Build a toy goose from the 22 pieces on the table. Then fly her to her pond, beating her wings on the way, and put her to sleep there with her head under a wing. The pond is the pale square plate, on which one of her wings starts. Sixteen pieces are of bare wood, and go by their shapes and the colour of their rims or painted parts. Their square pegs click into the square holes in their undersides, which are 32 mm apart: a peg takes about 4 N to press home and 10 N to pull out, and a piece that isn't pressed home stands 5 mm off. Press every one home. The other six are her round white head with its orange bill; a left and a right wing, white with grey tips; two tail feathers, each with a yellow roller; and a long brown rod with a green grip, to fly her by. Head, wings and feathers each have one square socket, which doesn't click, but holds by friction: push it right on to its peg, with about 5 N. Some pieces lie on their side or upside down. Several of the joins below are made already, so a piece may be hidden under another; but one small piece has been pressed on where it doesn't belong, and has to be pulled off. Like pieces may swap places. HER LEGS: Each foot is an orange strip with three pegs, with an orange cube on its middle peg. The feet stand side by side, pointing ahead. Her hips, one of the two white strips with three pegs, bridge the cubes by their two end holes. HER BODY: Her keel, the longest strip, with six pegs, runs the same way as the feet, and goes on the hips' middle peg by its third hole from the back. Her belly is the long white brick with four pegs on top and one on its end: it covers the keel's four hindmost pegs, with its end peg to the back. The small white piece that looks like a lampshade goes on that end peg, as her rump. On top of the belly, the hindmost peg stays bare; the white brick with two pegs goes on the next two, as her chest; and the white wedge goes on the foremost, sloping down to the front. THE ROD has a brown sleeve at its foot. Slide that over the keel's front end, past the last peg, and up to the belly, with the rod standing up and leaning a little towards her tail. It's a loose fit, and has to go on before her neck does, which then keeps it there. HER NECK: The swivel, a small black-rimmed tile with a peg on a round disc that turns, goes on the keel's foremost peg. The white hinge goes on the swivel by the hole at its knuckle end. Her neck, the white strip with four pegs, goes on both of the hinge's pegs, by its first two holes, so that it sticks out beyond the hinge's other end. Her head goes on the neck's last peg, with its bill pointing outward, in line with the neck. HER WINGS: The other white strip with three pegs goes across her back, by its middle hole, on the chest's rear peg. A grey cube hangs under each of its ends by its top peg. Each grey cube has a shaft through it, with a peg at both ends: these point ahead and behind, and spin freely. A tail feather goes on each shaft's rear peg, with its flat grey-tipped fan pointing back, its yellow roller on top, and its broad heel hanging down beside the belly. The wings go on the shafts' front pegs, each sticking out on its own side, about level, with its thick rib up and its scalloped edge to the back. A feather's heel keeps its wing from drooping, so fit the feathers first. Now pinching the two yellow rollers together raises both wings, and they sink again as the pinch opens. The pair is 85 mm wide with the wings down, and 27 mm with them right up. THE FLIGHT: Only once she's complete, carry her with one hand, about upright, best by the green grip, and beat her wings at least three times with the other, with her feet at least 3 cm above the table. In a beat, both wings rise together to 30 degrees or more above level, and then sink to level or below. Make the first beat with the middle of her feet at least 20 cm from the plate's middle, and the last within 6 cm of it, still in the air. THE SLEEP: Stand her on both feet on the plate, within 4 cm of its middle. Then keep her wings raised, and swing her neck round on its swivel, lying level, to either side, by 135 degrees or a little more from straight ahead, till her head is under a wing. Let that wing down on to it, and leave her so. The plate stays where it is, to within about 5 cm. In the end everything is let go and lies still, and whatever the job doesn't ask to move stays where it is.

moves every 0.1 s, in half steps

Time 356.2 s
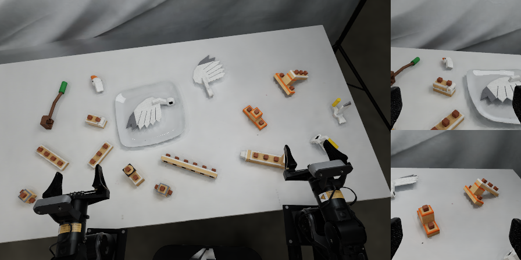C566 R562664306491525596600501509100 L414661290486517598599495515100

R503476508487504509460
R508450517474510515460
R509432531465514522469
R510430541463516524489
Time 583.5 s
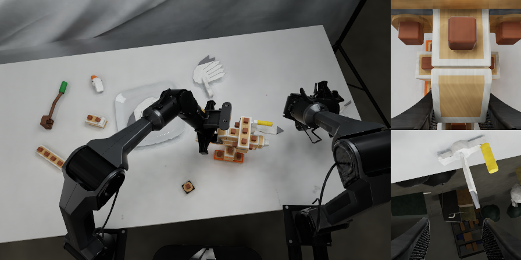C566 R601681337580554526485475596048 L510686322547588493483501401031

R503514528474480483500
R501512524479484486500
R502504516489490491500
R502502514491492493500
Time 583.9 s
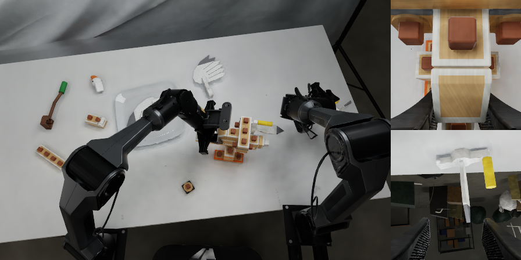C566 R602684340581552527475489596048 L510686322547588493483501401031

R502502514493494493500
R504504515491492493500
R504506515489492493500
R504506515489492493500
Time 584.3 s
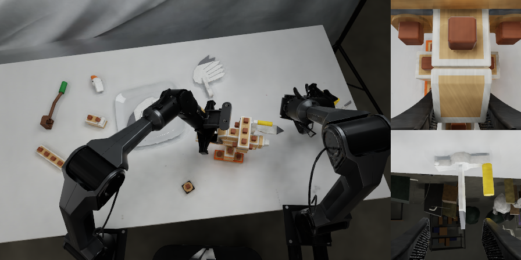C566 R602686342581551528470496595048 L510686322547588493483501401031

R503500512494496495500
R501496508
R499492506
R500492504
R500492504
R502492504
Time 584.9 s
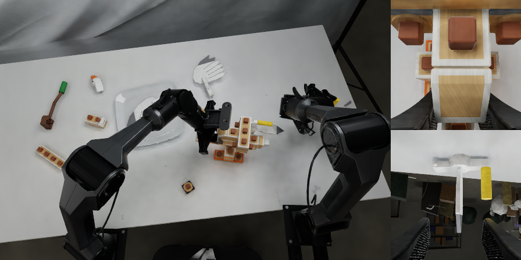C566 R602687342581551528468499595048 L510686322547588493483501401031

R502494504
R502494500
R502496500
hold
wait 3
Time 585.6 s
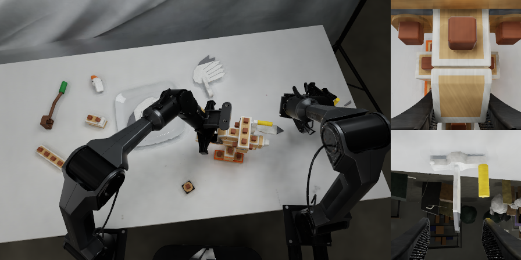C566 R602686343582550529468498595048 L510686322547588493483501401031

hold
hold
hold
R504506498495496508500
R508512497492492515500
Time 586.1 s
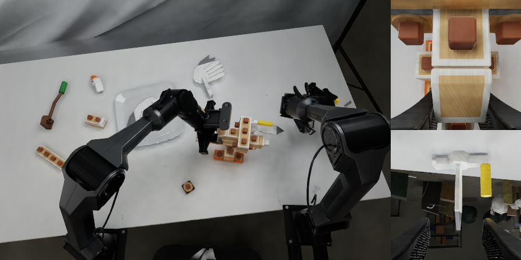C566 R603686343581551528468499595048 L510686322547588493483501401031

R508514497492490519500
R506516499491486525500
R504518496491482529500
R500514496491484523500
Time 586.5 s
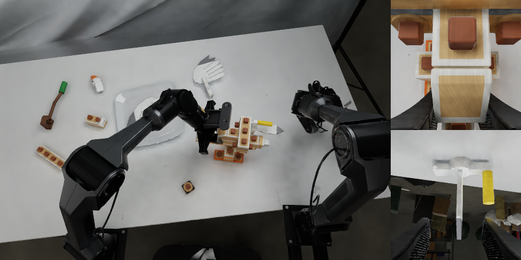C566 R606687343573561530462500592048 L510686322547588493483501401031

R500512500496482522500
R500512502495480524500
R498510502498484520500
R494508501501490512500
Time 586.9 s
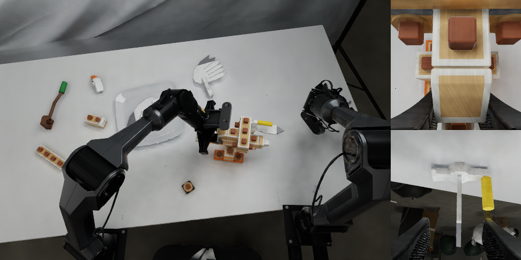C566 R608688343565568534455499589048 L510686322547588493483501401031

R490506499501494508500
R490504497501496506500
R492502499502498504500
R492502499
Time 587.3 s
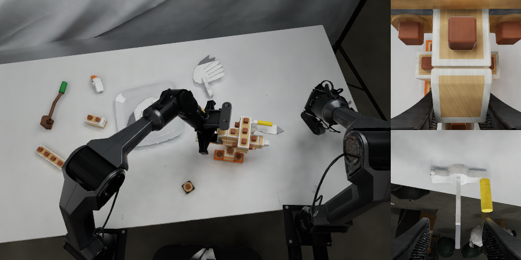C566 R607689343564569535454498589048 L510686322547588493483501401031

R492502499
R494502499
R496502500
hold
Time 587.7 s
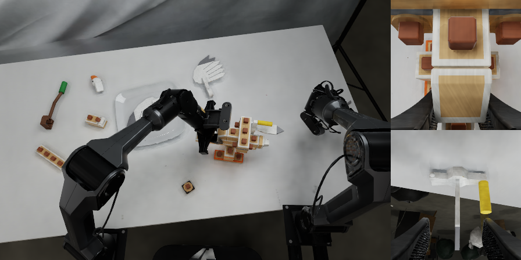C566 R607689343563570535453497588048 L510686322547588493483501401031

hold
hold
R509512507500500500480
R520526516500502500480
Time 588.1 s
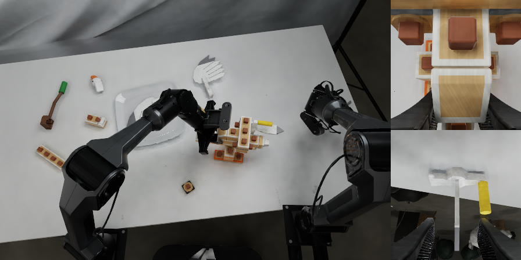C566 R607690343562570535454497589035 L510686322547588493483501401031

R518524516500502500489
R522526516
R522522518
R524522521
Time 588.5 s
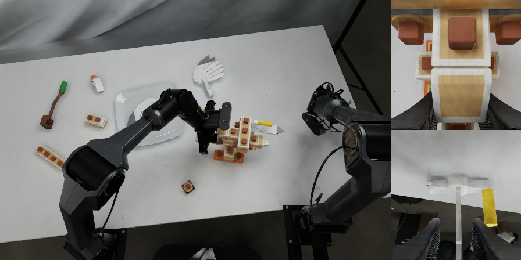C566 R610694344562570534455497589029 L510686322547588493483501401031

R518516518
R514514516
R515512514
R517514514
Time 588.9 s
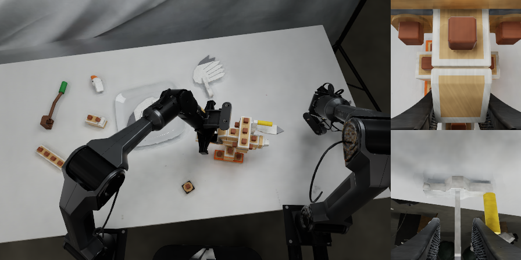C566 R612696346562570534454497589029 L510686322547588493483501401031

R517514514
R517514514
R515512514
R511508511
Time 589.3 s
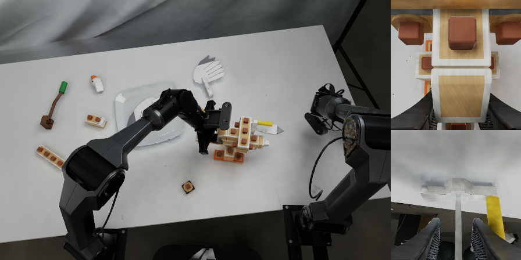C566 R614698346562570534454497589029 L510686322547588493483501401031

R507506511
R505504509
R505502509
R505502509
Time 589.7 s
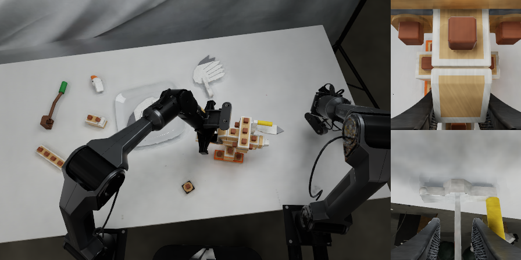C566 R614698347562570534454497589029 L510686322547588493483501401031

R505502507
R504502504500500498470
R504500502500500498470
R502500502500500500484
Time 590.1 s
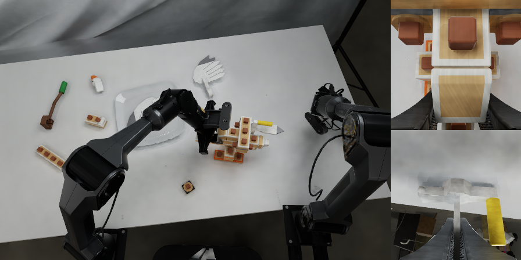C566 R614699348563570535454497589004 L510686322547588493483501401031

hold
hold
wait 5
R500480498 L500482502
R500460500 L500464502
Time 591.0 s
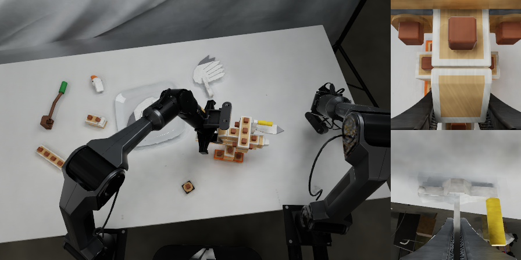C566 R614698348562570534454498589004 L510685323547588493483501401031

R474456515507492509496 L478454498494488497490
R450458533514484516496 L455452489488478497490
R453472529514486516496 L457464489490480497490
R438484536516482520496 L447474488486474497490
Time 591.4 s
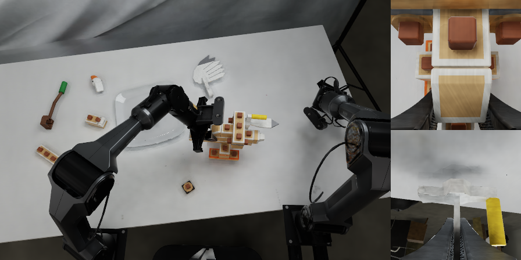C566 R610693351555573541450490586004 L504679322548588494491498400031

R427492538518478522496 L441482484485468494490
R434494535516480520496 L450486483487472495490
R426496530516480522496 L446484482487470495490
R419496527515478526496 L443484484487468493490
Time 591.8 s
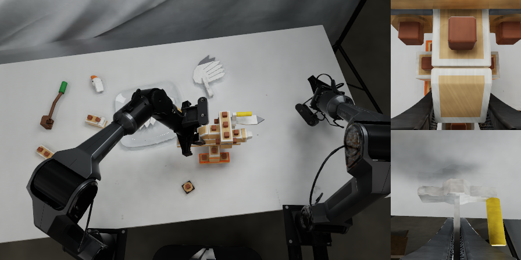C566 R600694357542575552443477579004 L494677318549587494505490401031

R427496522512480521496 L449484487487470493490
R421494522514478524496 L447486486487468493490
R413492519513478528496 L443486484487466495490
R422492514511480525496 L451488485487470495490
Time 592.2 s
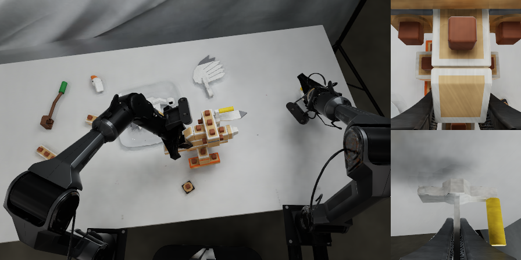C566 R589693361527575560439465571004 L484675316551586496520483404031

R416490513511478525496 L450488483487468495490
R411488509511478527496 L446488480485468492490
R417488505509480525496 L450490479487470493490
R413484503509480527496 L448492478487470493490
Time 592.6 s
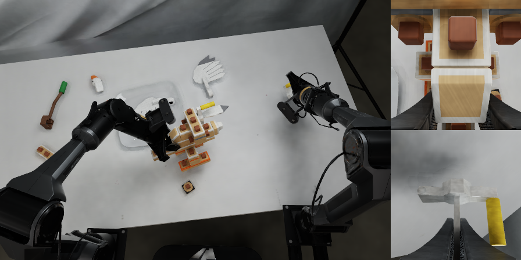C566 R577693363510574566437453562004 L475674314553585500536477409031

R408482498509478529496 L446492474485468494490
R416484497507480527496 L454492475485472494490
R412482493507478529496 L457492473485472494490
R409478488505478531496 L459494471485474492490
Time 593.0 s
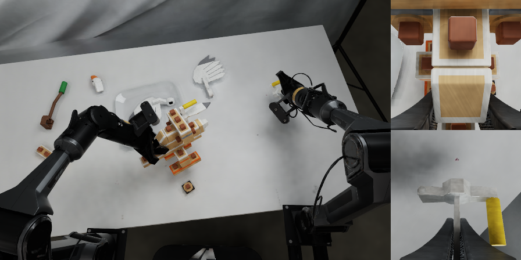C566 R565691364492572569438442553004 L466673310554584503549471418031

R417478487503480528496 L465496472487478493490
R413476483503478528496 L482498480491486493490
R410474476503476528496 L495498487492492495490
R418474477503478526496 L503498490494496495490
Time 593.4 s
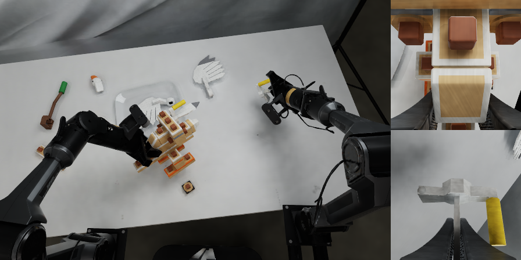C566 R552688362474568569441433545004 L462673309555584504555468423031

R414472473503478528496 L505498490496498496490
R413470469501478530496 L505498490
R421472467501480528496 L505500492
R419468463499478528496 L505500494
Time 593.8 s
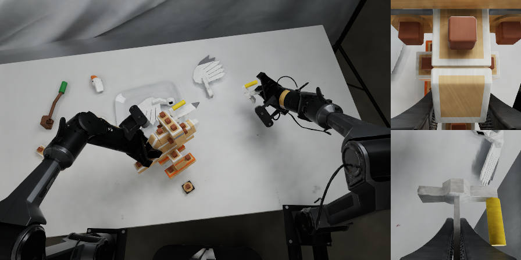C566 R541685359458563565446424538004 L463672308556583504555467423031

R418466457499476530496 L502500496
R424468460499478528496
R425466452497476528496
R425464448495476530496
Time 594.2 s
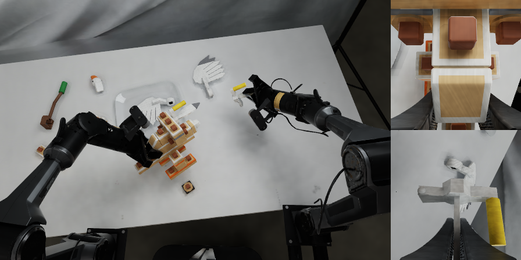C566 R530680354442556559453418532004 L463672307556583504555466424031

R431464450495478528496
R432462444495476528496
R430460438495474528496
R438464441495476526496
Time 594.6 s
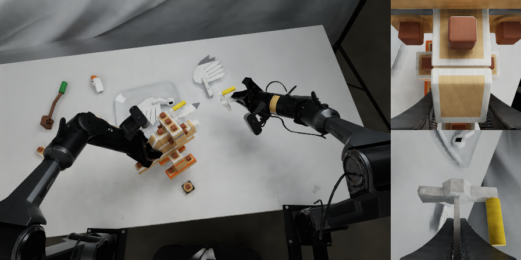C566 R520675347428548550462412529004 L463672308556583504555466423031

R438462437493474525496
R441458431491474527496
R447460436491476525496
R449460430491474525496
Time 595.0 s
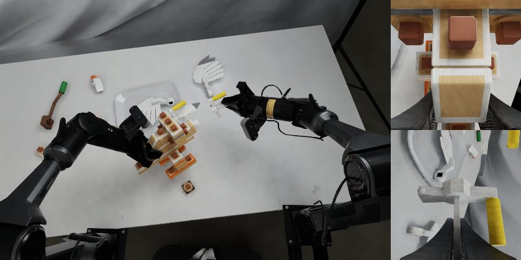C566 R512670339417539540470409527004 L463672308556583504555466423031

R450458424489472525496
R455462429489474523496
R461462429489474523496
R467464434490476519496
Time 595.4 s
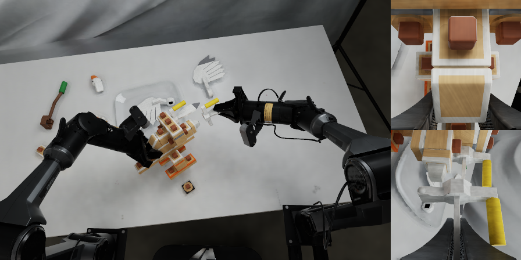C566 R506664331409530527477407527004 L463672308556583504555466423031

R470466438490478517496
R474472443492482515496
R481480456493486511496
R482492466495490510496
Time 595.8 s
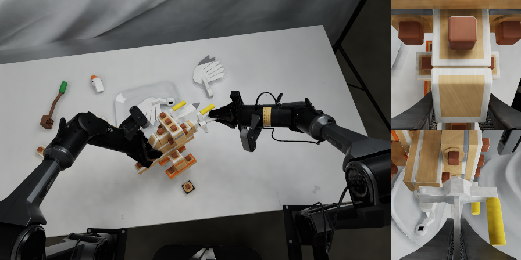C566 R502661324405525519480406528004 L463672308556583504555466423031

R482498476495494508496
R482504478495496506496
R482508482495496506496
R482512484496496504496
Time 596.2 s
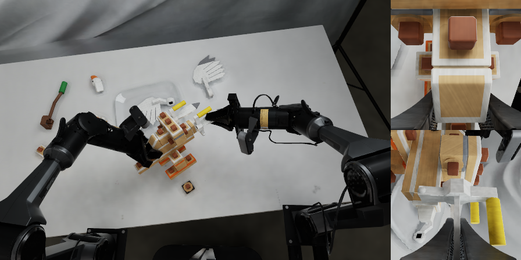C566 R500661323404524517482406528004 L463672308556583504555466423031

R481514486496498504496
R483512486496498504496
R489510487
R495506489
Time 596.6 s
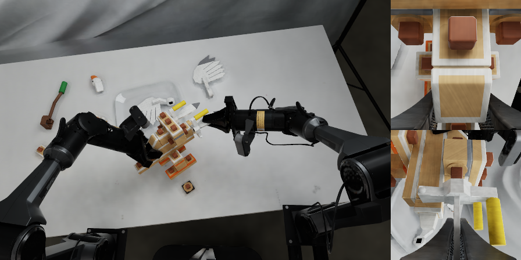C566 R498662322404523516482405527004 L463672308556583504555466423031

R497504492
R497504492
R497504492
R497504492
R497504494
R498502496
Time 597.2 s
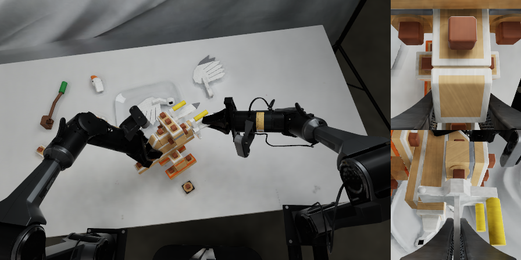C566 R498663321404523516482406529004 L463672308556583504555466423031

hold
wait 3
R496498502
R494500503500498500496
R489498507
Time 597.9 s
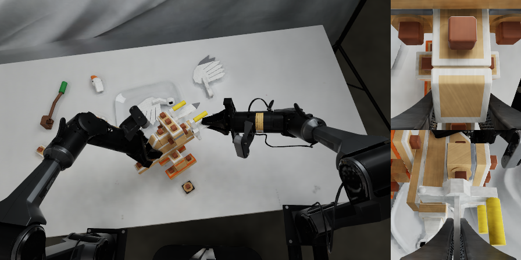C566 R497664321404523515482406530004 L463672308556583504555466423031

R487496511
R487492511
R489494511
R489496511
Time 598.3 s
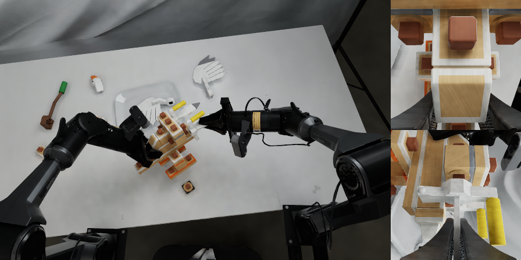C566 R495663321403522513483406530004 L463672308556583504555466423031

R491498511
R493498511
R497498512
R497500512
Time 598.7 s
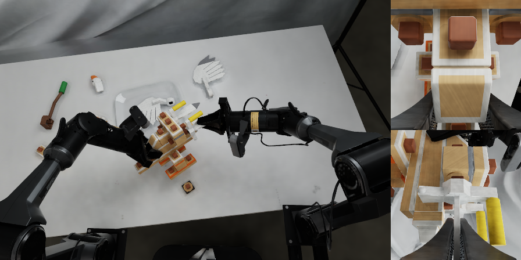C566 R494663321403522513483406530004 L463672308556583504555466423031

R497500510
R499498510
R499498510
R499498510
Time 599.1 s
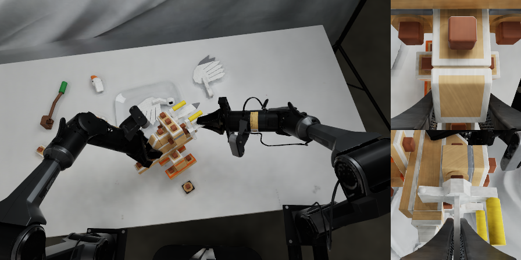C566 R494663321403522514483406530004 L463672308556583504555466424031

R499498508
R499500506
hold
hold
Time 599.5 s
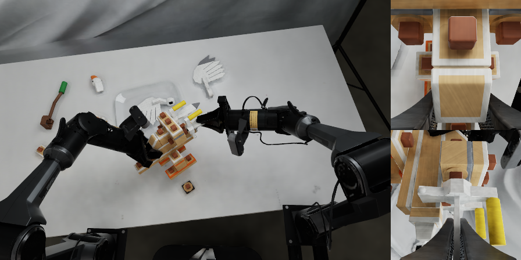C566 R494663322404522515482406529004 L463672308556583504555466424031

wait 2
R500502498
R498502496
R498502496
R498502496
R498500496
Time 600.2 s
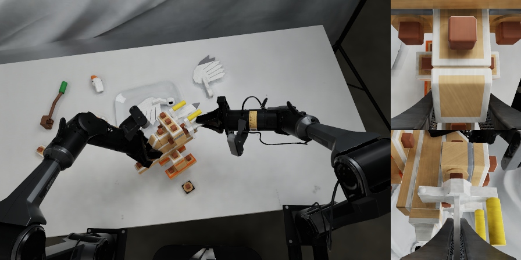C566 R494663322404522514482406528004 L463672308556583504555466424031

R496500496
R495500493
R495500491
R499500494
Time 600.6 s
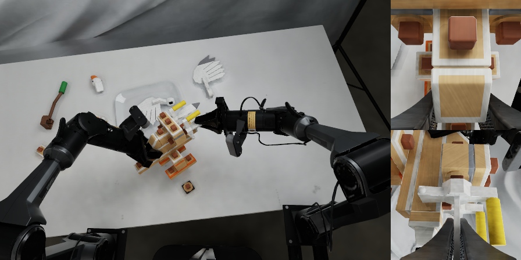C566 R493664321404523514482406528004 L463672308556583504555466424031

R501500494
R501498494
R501498494
R502500496
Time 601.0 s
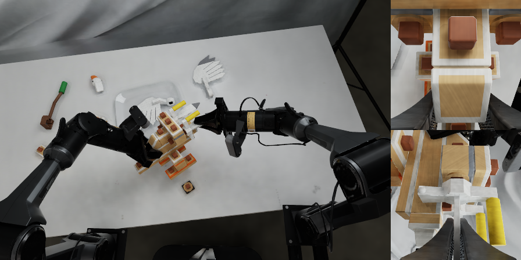C566 R492664321404523514482406529004 L463672308556583504555466424031

R502500496
R502498496
hold
hold
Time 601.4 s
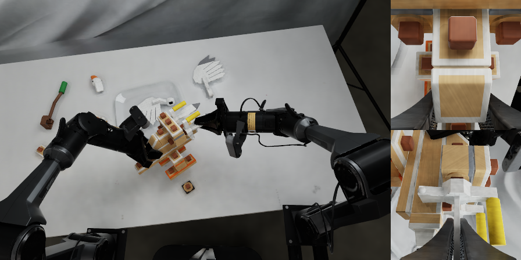C566 R493664321404523515482406529004 L463672307556583503554466423031

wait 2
R496500498 L502500500
R492500495 L502500498500502500490
R488498483500494502496 L507496507502498498490
R483498472500490502496 L509492513502496496490
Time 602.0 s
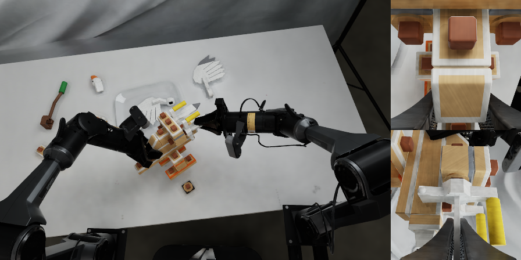C566 R492663321404523515482406529004 L463672307556582503554466423031

R483498470500488502496 L509492513502496496490
R480496464500486502496 L512490515505496494490
R478496457500482502496 L516488518505494494490
R477494453500482504496 L516486520505494492490
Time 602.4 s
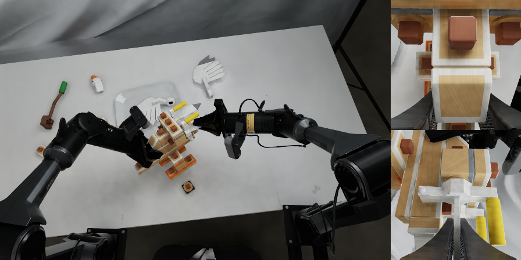C566 R492663320404523514482406529004 L463672307557582503554466423031

R477494451500480504496 L518484524505492492490
R479494453500480504496 L517484526507492493490
R477494447502478504496 L519482528507490491490
R476492443499476506496 L521480530507490491490
R476492443499476506496 L521478530507490491490
R476492443499476506496 L521480530507490491490
R476492443499476506496 L521480530507490491490
R476492443499476506496 L521480530507490491490
R476492443499476506496 L521480530507490491490
R476492443499476506496 L521480530507490491490
R476492443499476506496 L521480530507490491490
R476492443499476506496 L521480530507490491490
R476492443499476506496 L521480530507490491490
R487494470500488504496 L506490515504496496490
R500498500500500502496 L494502499500500502490
R502498504500502500496 L492504497500502504490
R500498500500500500521 L494502499
R500500500500498500521 L496502502
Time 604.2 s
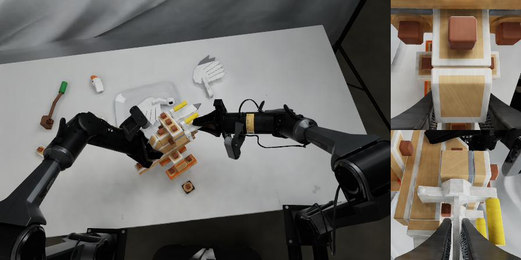C566 R492663320404522514482406529016 L463672307557582503554466423031

R500500500500498500515 L496502502
L496502502
hold
hold
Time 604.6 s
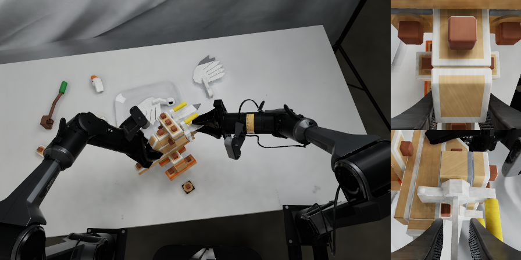C566 R492663319404523514482406529023 L463672307556583503554466423031

hold
R527492495
R555486490
R553488490
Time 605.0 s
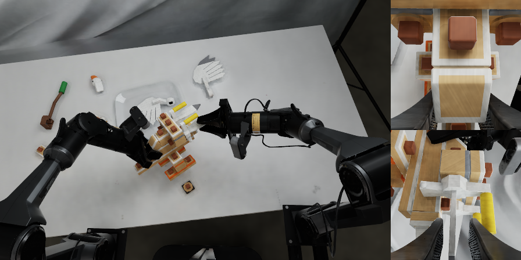C566 R496662319404523513482406528023 L463673307556583503554466423031

R552476481504498500526
R555460476510498501526
R553458475510500503514
R536446468518500504500
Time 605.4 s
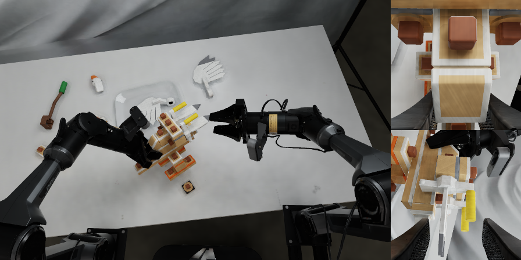C566 R504656316403521514483404523048 L463673307556583503554466423031

R518438462523500507500
R510434461525502507500
R507434495521512506500
R505434529515522508500
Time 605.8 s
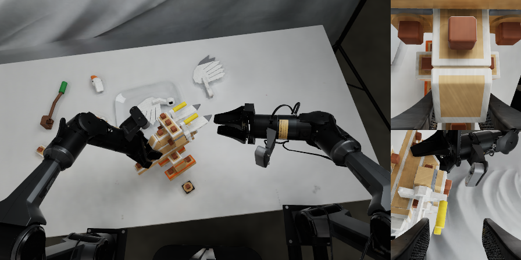C566 R506645312403516518486401510048 L463673307556583503554466423031

R505442549509528507500
R504448571503534508500
R505456583497536508500
R505462583493534507500
